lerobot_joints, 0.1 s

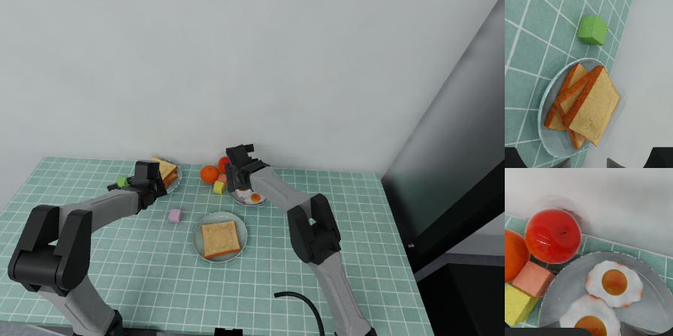R joints 34 141 120 -32 15 14, 505 1 42, 64 12 -76, 25 -97 6, 69. L joints -5 101 57 -1 -25 -112, 476 292 100, 68 36 -64, 57 29 77, 40. Camera -77 -32 828, 65 1 -76, 4 -100 3
{"right_j1.pos": 34.4, "right_j2.pos": 141.0, "right_j3.pos": 120.1, "right_j4.pos": -31.5, "right_j5.pos": 15.1, "right_j6.pos": 13.6, "right_grip.pos": 93, "left_j1.pos": -5.4, "left_j2.pos": 101.0, "left_j3.pos": 57.4, "left_j4.pos": -1.2, "left_j5.pos": -25.0, "left_j6.pos": -112.3, "left_grip.pos": 55}

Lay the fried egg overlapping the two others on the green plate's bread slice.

{"right_j1.pos": 34.6, "right_j2.pos": 138.2, "right_j3.pos": 120.7, "right_j4.pos": -32.0, "right_j5.pos": 15.2, "right_j6.pos": 13.1, "right_grip.pos": 90, "left_j1.pos": -5.4, "left_j2.pos": 101.0, "left_j3.pos": 57.4, "left_j4.pos": -1.2, "left_j5.pos": -25.0, "left_j6.pos": -112.3, "left_grip.pos": 55}
